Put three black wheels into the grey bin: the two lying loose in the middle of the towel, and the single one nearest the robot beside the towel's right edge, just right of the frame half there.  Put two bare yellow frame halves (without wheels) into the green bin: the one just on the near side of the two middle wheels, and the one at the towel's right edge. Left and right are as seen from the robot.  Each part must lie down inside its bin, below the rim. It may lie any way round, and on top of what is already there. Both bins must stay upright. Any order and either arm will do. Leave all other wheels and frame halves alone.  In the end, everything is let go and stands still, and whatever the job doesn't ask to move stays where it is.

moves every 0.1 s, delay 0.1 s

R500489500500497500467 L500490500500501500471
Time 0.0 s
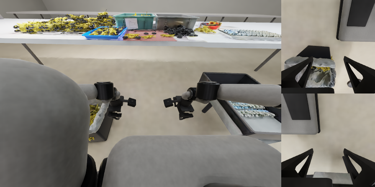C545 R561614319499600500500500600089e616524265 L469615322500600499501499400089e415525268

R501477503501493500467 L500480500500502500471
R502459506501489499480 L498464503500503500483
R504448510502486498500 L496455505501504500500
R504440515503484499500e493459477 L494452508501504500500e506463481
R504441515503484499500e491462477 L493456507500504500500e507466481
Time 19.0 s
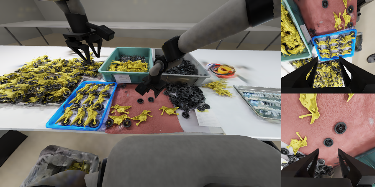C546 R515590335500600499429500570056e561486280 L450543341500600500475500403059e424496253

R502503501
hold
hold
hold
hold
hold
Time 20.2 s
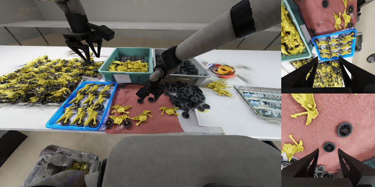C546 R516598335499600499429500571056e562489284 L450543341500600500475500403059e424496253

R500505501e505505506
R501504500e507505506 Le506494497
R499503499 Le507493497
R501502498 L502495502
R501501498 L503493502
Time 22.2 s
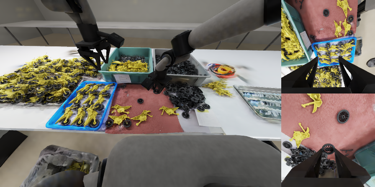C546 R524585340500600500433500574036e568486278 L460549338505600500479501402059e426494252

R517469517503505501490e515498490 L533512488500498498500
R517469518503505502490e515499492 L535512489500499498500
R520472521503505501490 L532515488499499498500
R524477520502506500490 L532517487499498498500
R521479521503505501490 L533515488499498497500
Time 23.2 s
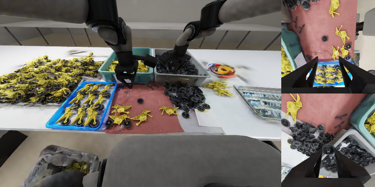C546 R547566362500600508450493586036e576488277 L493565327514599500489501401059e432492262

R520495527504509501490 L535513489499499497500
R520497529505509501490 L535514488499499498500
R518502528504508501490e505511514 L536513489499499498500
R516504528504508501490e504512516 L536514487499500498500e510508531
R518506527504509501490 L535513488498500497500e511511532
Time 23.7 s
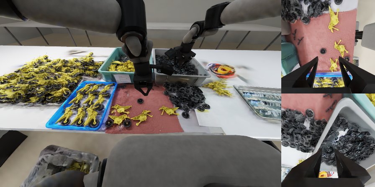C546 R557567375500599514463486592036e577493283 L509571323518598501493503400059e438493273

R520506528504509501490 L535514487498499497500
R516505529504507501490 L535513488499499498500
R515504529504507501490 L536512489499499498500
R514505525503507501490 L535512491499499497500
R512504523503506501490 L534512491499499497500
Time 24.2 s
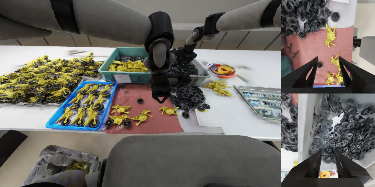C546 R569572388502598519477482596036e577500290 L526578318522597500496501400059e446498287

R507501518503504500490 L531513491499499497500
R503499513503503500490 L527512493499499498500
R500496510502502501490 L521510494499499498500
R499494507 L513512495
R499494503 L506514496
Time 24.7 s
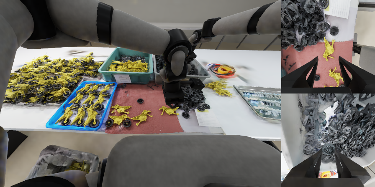C546 R572574393502598521482480596036e576504294 L537583316525597501498502400059e454502295

R497495501 L503514497
R497494501 L504510498
R498494502 L503508498
R498494502 L501506498
R498495501 L500506499
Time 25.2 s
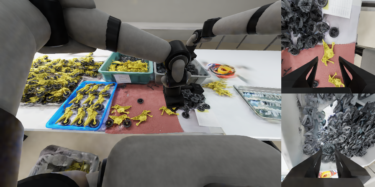C546 R572574394502598521483479596036e575504295 L539588315525597501498502400059e456505298

R498496501 L500506499
R499497501 L500506499
L500506500
L500505500
L501503500
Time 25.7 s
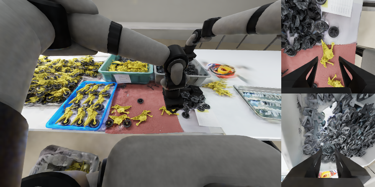C546 R571574394502598521482479596036e575504295 L538591314526597500498500400059e456506299

L501501501
hold
hold
hold
hold
hold
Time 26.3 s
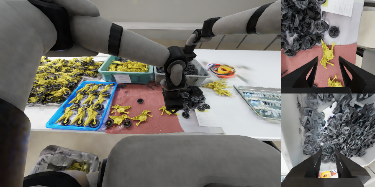C546 R571574394502598521482479596036e575504295 L539591315526597500498501400059e456507299

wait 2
L498508500499499500500
L497518500
R501511505 L496519499
R501523511 L499513499
R499531507 L501506501
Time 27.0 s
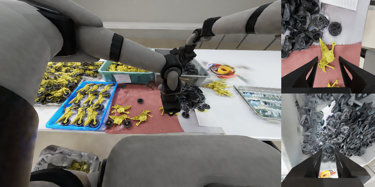C546 R572574396502597522483478596036e575505295 L538597314526597499499499400059e456510301

R497533501 L500506501
R499522500 L500504501
R500516500 L500504501
R500511500 L500502501
R500508500
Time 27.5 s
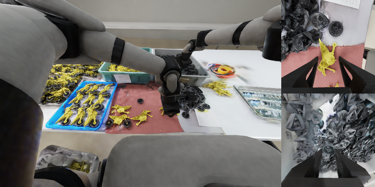C546 R572585397502598522482479596036e574510299 L538599314526597499499499400059e457511301

R501506499500501499521 L500501501501500501460
R501503499500501499521 L499501501501500501460
R501501500501500500516 L498500497500500500474
L498499498500500500483
L499499497500500501483
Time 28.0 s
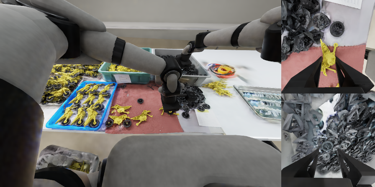C546 R571586397502598522483479596055e574511299 L538600315526597500499500400038e457511302

L499499496499500500483
L499499498
R500485497 L498485498
R500471493 L499471497
R501459486500499500500 L494463506500501500490
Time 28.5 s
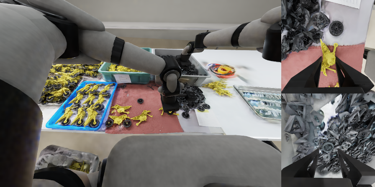C546 R571586396502598521481479596055e575509298 L538598315526597499499499400038e456510301

R504455481500499500500 L488464515
R505467473498496500500 L479473522502500501490
R505477469498493500500 L479476524503501500490
R503483466497491500500 L479479523
R503484465497491500500 L480479524502501500490
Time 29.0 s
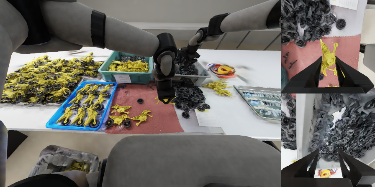C546 R571571384501598519473482594055e580498287 L530585323525597500498500400038e449503294

R502483466498492500500e519487470 L481477525
R503484466498492500500e518488470 L479477527503500499490
R503488465498491499500 L479477528503500499490e487494487
R503490464498491498500 L479478527
R500493464498491499500 L480478527502500499490
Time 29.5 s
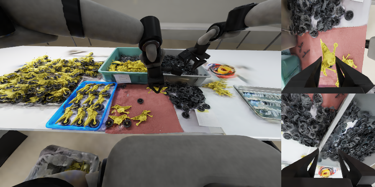C546 R571566364499599514456487589055e587492272 L519576335525597502495503400038e443499287

R499494465498491499500 L479480525502500500490
R499498465497491499500 L479479527503501500490
R497501465497491499500 L479480527
R495505466498491499500 L479481528502500500490
R494506466498491499500 L479481528503500500490
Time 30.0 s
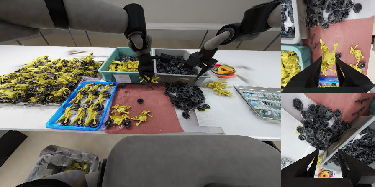C546 R569567348498600509444492582055e591490261 L510570347526597503494505400038e440498284

R493508468498491499500e511502479 L480483529503501499490
R492508470499491499500e512504480 L480485529
R492511470498492500500 L480488530502501500490
R492514469498492500500 L481493529
R492514470498492499500 L483496529501501499490
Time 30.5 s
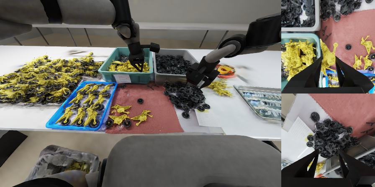C546 R565573332499600504431496573055e595491251 L499564362526596508493510401038e440499284

R491512471499492499500 L485498529
R491512472499492500500 L486502529501501500490
R490513471498492500500e512509486 L487504530501502500490
R491514474498492500500e513510490 L490505528501502499490e502516516
R494515478498494500500 L491505524e502515514
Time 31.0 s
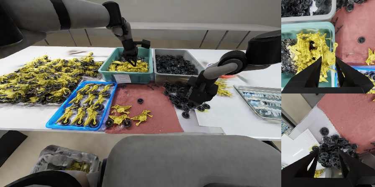C546 R559580317499600501421499561055e598493245 L491565377526596511491513401038e441504290

R498514483498496499500 L493506517500501500490
R498512491 L494504514
R498512496 L497500512
R500512497e508507504 L497499511501501499490
R499510497e509508503 L497500508
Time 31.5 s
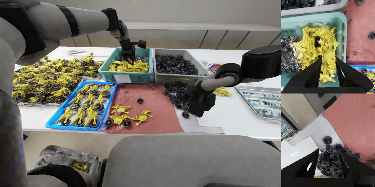C546 R558587311500600500418500557055e600495244 L487567386526596512490515402038e443509295

R500507497 L497500507
R502506499 L498499506
R502504501 L499498505
R501505500 L499498504
R501505500 L499498504
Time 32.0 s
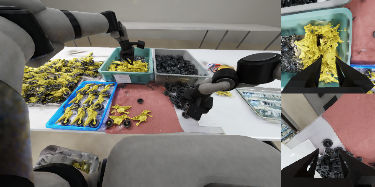C546 R557591310500600499418500557055e602497246 L485568389527596512490515402038e444511297

R501506500e506506503 L499498504
R500504500e506506502 L500498503
R501502499 L500498502
R503500500 L501497500
R502499501 L500497500
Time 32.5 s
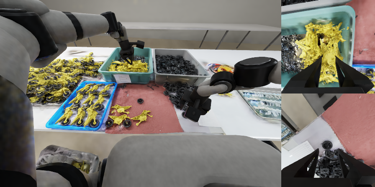C546 R557593310499600499418500557055e603498247 L485569391527596512490515402038e444512298

R502499501 L500496500
R502499501 L501496500
L500497500
hold
hold
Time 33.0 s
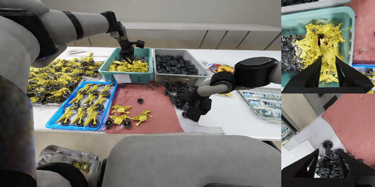C546 R557593310500600499418500557055e603499247 L485568391527596512490515402038e444512298

hold
R502507501
R504515502
R502516501 L500511507
R500514499 L500523514
R498509500 L502532509
R499507499 L503531502
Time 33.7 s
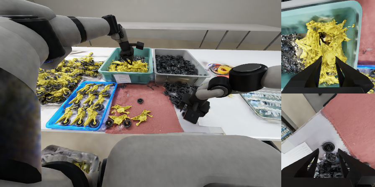C546 R558599310500600499418500557055e604500250 L485575394527596511490514402038e446515300

R499504500e505505502 L502521501
R499504500e505506502 L501516501
R499503498 L501513500
R500502497 L501510500
R500500498500500501465 L501506500501501500523
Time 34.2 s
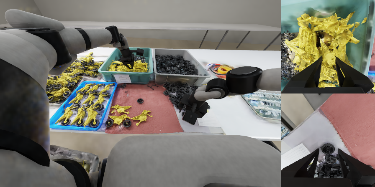C546 R559600311500600500418500557055e605501251 L485581394527596511490514402038e446518302

R500500498500500501465 L502504500501501500523
R499500498499499501478 L501503500501500501519
R498500498499499500485 L500503500
R498500498499499500485 L501503500
R499500499500500501485 L502502500
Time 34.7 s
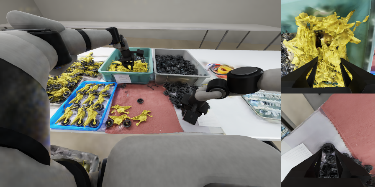C546 R559600311500600500418500557036e605501250 L485582394527595512490515402059e446518302

L501501500
R500485500 L500486497
R500471500 L500472495
R503462512502503500490 L502461488501503500500
R505463523503506500490 L501457483501504500500
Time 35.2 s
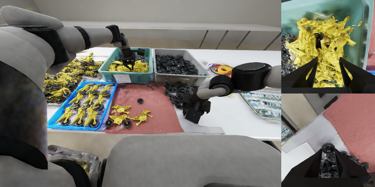C546 R558593311499600499418500558036e605500248 L486575392527596512487516402059e445516300

R508470526503507500490 L501470479501511501500
R510475529503508500490 L501482478500517501500
R509477529503508500490 L500490476500518502500
R508477529503508500490 L500493476501518503500
R508477528502508500490 L501492475502519503500
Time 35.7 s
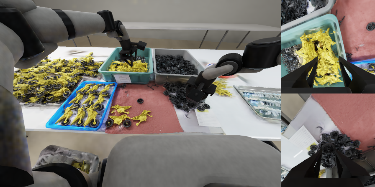C546 R562582323499600504426496567036e604499248 L488567383528596508465518408059e440510294

R509478529502508500490 L501490476502519503500
R508479530503508500490 L499491475502518503500
R508480529502508500490 L500493474501518503500
R508481530502508501490 L500494473501519504500
R508481531503509501490 L501495473502519504500
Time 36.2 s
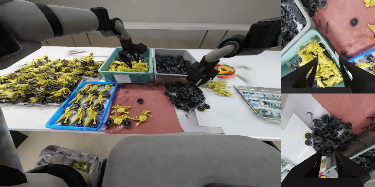C546 R568571340499600509437492577036e602497255 L491564369527596503433520429059e435508288

R508485531502509501490 L502498472502518503500e489498490
R508486532502509500490 L501500471502518503500e490499490
R508489533503509500490 L501501473502519503500
R508491533503509501490e499505522 L500502475502518503500
R508495534502509501490e499507523 L501503477502518503500
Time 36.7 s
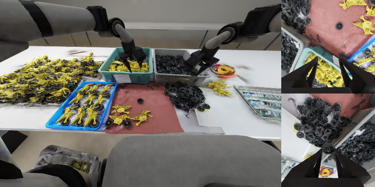C546 R572564356499599514450487586036e600498264 L494564356523597499412520456059e431507285

R511500534502510500490 L500504479502519503500
R511505533502510500490 L501505480501519503500
R508504534503509501490 L501506480501518503500
R508505535503508501490 L501506479502518503500
R508508535503508500490 L502506479502519503500
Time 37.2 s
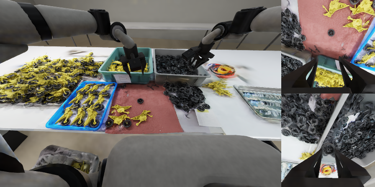C546 R577566371501598517463484592036e598502275 L495566346518598496403517485059e430508284

R508510534503509500490 L502506480502519502500
R506510534503509500490 L504506480502519501500
R506508531503508500490 L505506479503519501500
R505507528503507501490 L505506479503518501500
R504505522502505501490 L505507478502518501500
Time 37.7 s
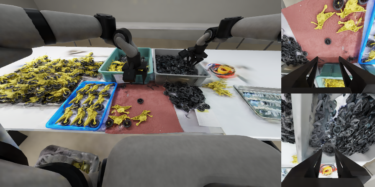C546 R582572388504598522479480596036e593508287 L497571334511599495403512523059e430509284

R503504517502504500490 L505507478502518501500
R501501509 L504508478502519501500
R499498504 L505507478502519501500
R500495503 L505508478502519502500
R501495503 L506508478503519501500
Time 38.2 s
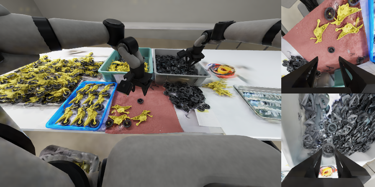C546 R583574392504597522482479596036e591510291 L498576322505600496416507553059e429512285

R501495503 L506508478503519501500
R501495502 L506508477502519501500
R500497501 L505508479502519502500
R500497501 L506508479502519501500
R500498501 L505510482502518501500
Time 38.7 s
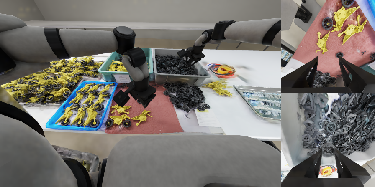C546 R583573392504597523482478596036e591510291 L500581312502600499435502576059e428516288

R499498500 L504511485502516501500
L503506493501510501500
L502507497501504500500
L500510500
L500512499
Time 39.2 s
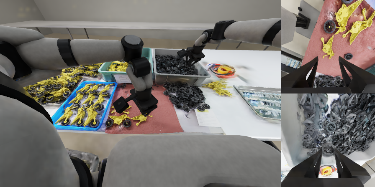C546 R583573392504597523482478596036e591510291 L502586306501600499451501587059e429521291

L500509500
L500506500e500499500
L500505501e501497500
L500504499
L500503501
